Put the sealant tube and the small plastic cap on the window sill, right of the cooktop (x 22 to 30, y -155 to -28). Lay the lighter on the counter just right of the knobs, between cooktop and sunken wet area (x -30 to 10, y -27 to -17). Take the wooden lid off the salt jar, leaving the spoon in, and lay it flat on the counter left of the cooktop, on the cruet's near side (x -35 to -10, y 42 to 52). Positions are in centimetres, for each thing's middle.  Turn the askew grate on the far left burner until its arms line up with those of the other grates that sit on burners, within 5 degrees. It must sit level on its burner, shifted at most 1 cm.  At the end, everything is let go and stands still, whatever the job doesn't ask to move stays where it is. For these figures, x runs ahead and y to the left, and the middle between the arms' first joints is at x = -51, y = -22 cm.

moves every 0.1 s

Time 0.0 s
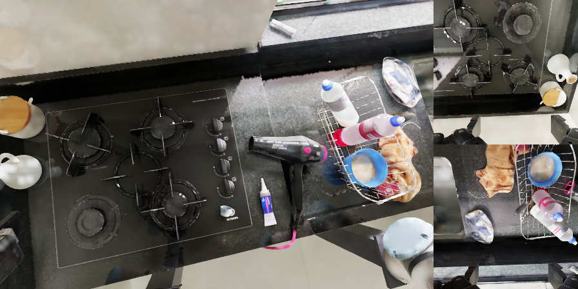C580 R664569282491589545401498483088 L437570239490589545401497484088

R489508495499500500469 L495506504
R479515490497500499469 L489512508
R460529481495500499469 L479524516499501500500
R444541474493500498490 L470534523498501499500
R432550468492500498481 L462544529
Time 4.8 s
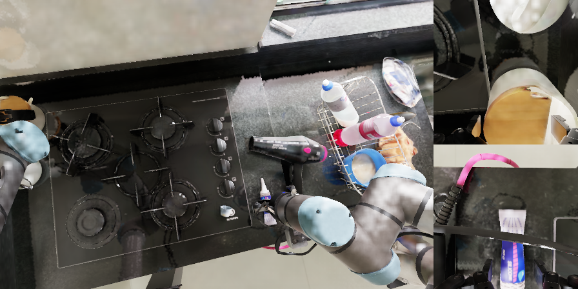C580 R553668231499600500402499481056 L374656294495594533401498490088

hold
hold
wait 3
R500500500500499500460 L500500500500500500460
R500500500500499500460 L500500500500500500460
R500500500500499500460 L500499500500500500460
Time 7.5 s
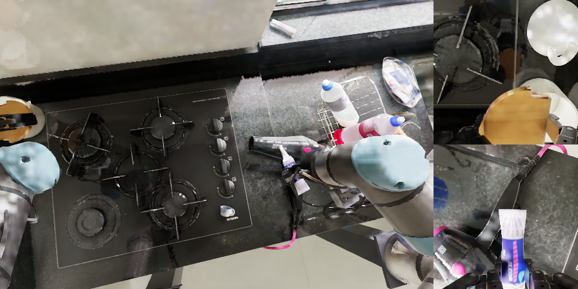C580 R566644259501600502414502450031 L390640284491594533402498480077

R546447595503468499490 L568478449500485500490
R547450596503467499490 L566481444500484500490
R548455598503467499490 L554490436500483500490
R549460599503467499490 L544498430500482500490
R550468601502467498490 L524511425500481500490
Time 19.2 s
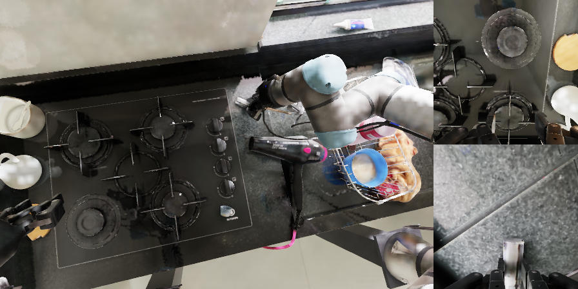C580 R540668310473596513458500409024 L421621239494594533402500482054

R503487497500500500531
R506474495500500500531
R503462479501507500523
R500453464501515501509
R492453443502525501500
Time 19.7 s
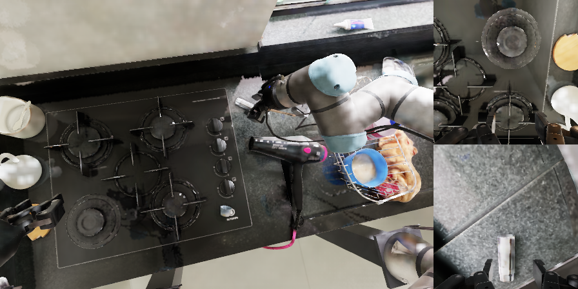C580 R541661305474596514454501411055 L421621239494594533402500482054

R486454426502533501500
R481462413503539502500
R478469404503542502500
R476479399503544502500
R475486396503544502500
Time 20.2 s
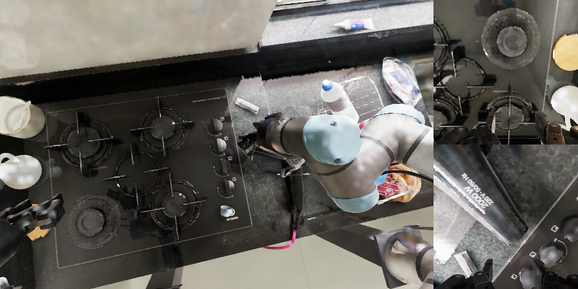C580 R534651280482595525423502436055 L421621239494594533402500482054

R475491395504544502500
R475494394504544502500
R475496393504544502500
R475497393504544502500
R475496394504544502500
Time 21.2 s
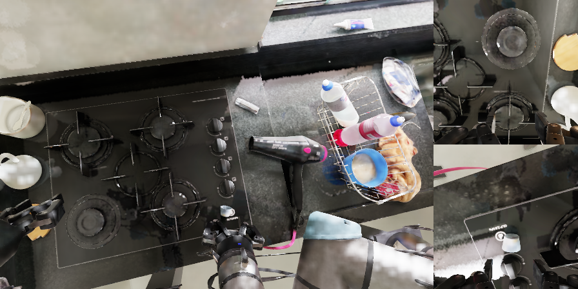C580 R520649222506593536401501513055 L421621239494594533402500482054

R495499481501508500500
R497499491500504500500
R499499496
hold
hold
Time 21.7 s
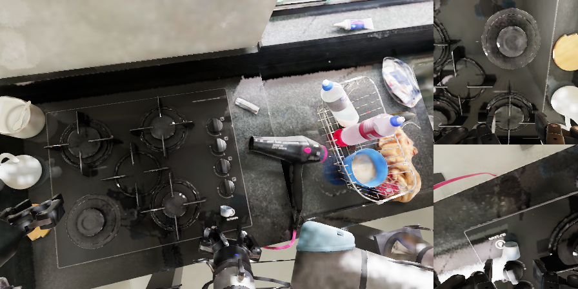C580 R519649219508593536402501519055 L421621239494594533402500482054

hold
hold
R501516506500496501500
R502532512500493501500
R503548518500493501500
R504558522500493500500
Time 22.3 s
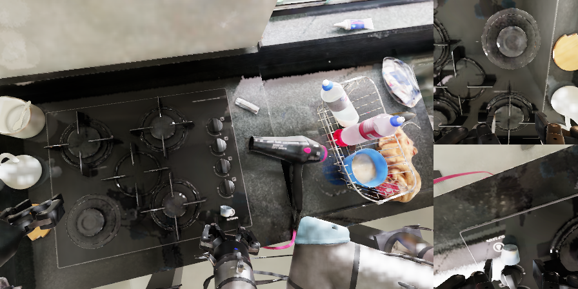C580 R519653220506593537401500516055 L421621239494594533402500482054

R504551519500495500500
R504541516
R503527511
R502516507
R502509504
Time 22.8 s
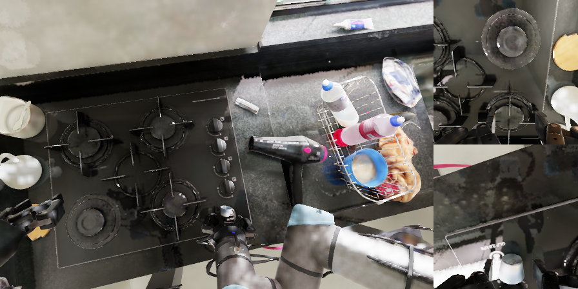C580 R520666225504593537401500511055 L421621239494594533402500482054

R501505502
R501502501
hold
hold
hold
hold
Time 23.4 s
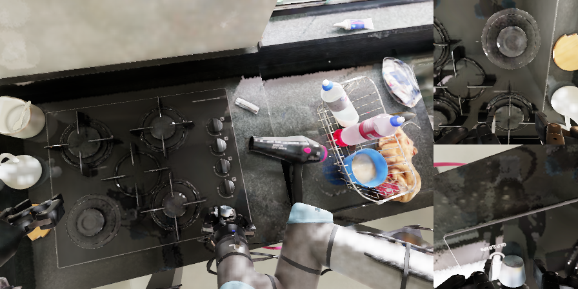C580 R520667225504593537401500511055 L421621239494594533402500482054

R500499499500501500460
R500499499500501500460
R500499499500501500460
R499498500
R499498500501500500460
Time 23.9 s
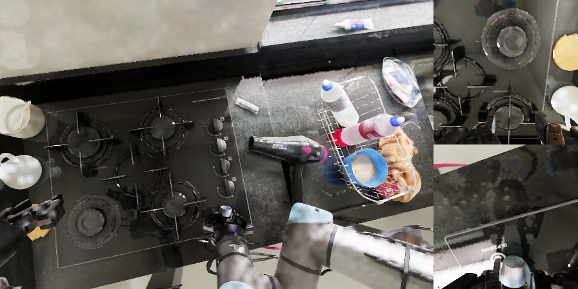C580 R520667225505593537401501512034 L421621239494594533402500482054

R499499500501500500467
R499499500500499500467
R500500500500499500467
hold
hold
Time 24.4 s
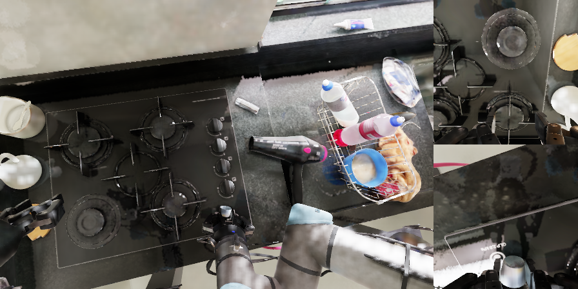C580 R520666225505593537401500511034 L421621239494594533402500482054

hold
hold
R501488502
R502475504
R508467519
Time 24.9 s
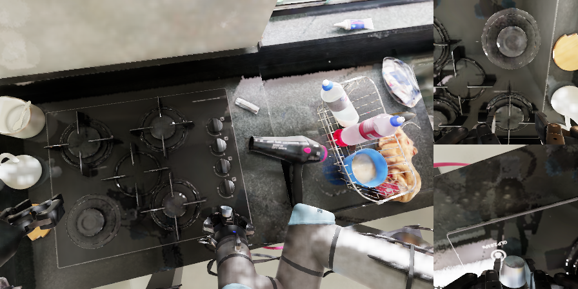C580 R520665225505593537401500511034 L421621239494594533402500482054

R513463533
R522467555
R530471573
R536476586
R540478594
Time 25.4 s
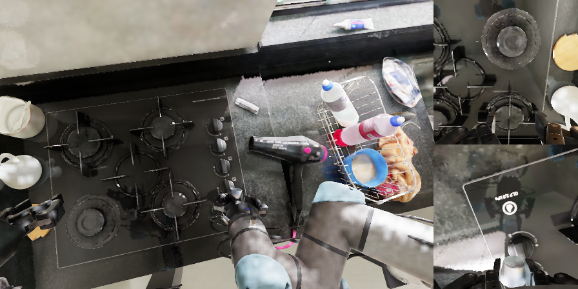C580 R527655242504593537401500511034 L421621239494594533402500482054

R541479598
R542479600
R543479601
R543479602
R543479602
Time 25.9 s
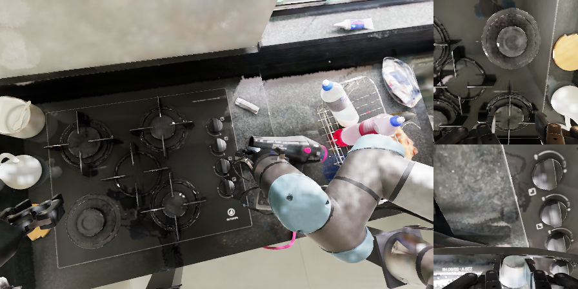C580 R540649272505593537401501511034 L421621239494594533402500482054

R542479602
R543479602
R543479602
R543480602
R543481602
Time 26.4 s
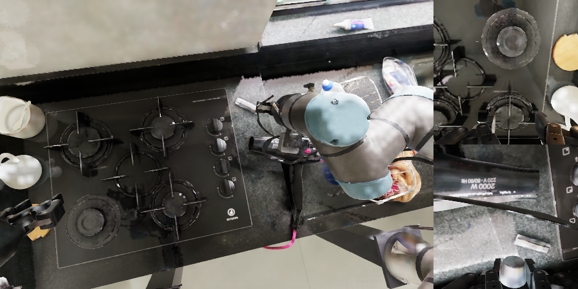C580 R553642302504593537401500511034 L421621239494594533402500482054

R543481602
R543481602
R543481602
R543482602500501500490
R543482602
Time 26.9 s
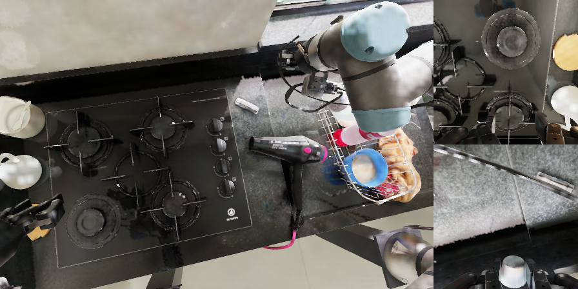C580 R566636333504593537401500511034 L421621239494594533402500482054

R543482601
R538487590
R533493579
R524507561
R516520545
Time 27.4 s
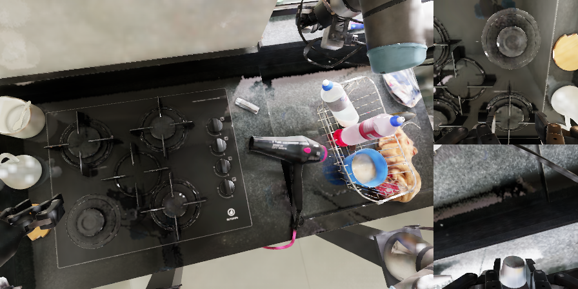C580 R577633358504593537401500512034 L421621239494594533402500482054

R510524530
R506523519
R503517512
R501511507
R500507504
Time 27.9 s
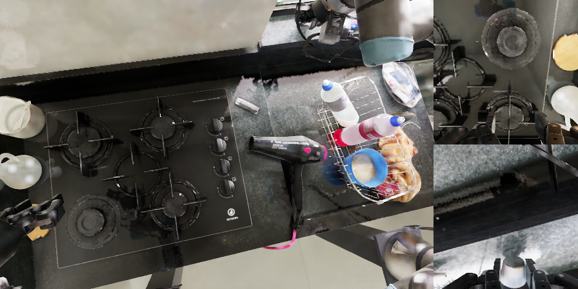C580 R579638364504593537401500512034 L421621239494594533402500482054

R500504502
R500503501
R500502501
hold
hold
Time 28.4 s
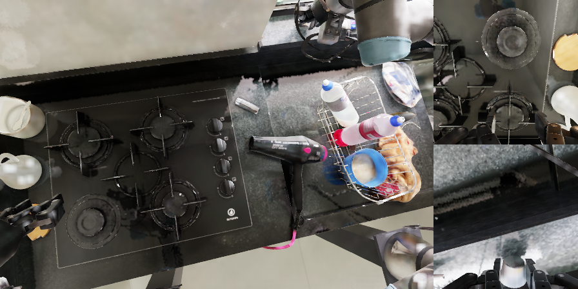C580 R579639364505593537401500512034 L421621239494594533402500482054

hold
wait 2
R500499499500500500540
R500499499500500500540
R500486493500500500540
R500473488500500500540
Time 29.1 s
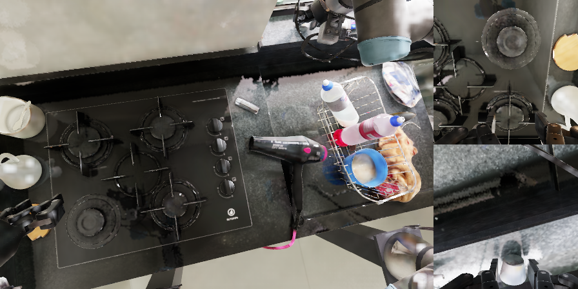C580 R579639364505593537401500512041 L421621239494594533402500482054

R505453471500500500540
R509437457500500500533
R515428443500500500519
R520423434500500500514
R520431437500500500508
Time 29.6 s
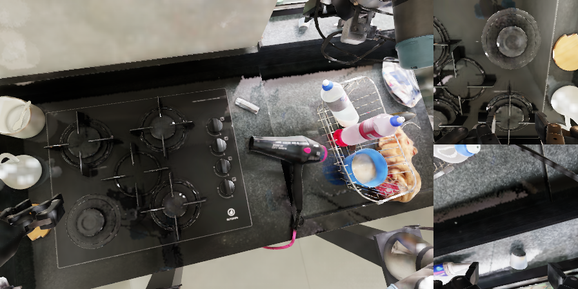C580 R582621352505593537401500512087 L421621239494594533402500482054

R519440444
R513458460
R508474474
R504485485
R502493492
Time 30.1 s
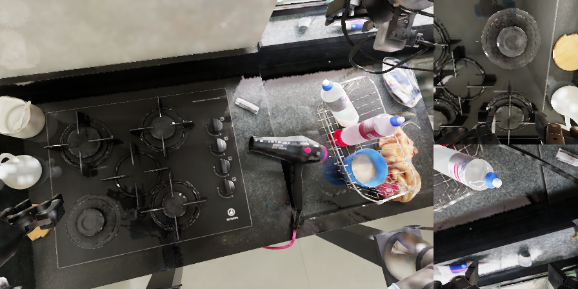C580 R586609340505593537401500512088 L421621239494594533402500482054

R501496496
R500498498
hold
hold
hold
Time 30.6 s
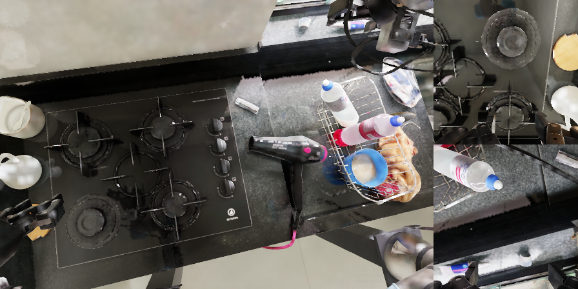C580 R586608339505593537401500512088 L421621239494594533402500482054

hold
hold
hold
hold
hold
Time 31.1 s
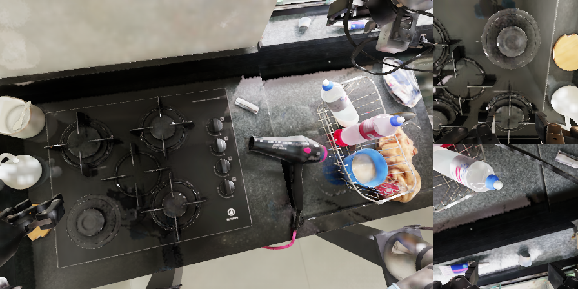C580 R586608339505593537401500512088 L421621239494594533402500482054

hold
hold
hold
hold
hold
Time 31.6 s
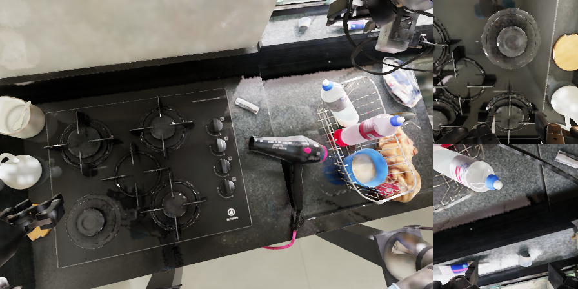C580 R586608339505593537401500512088 L421621239494594533402500482054

done
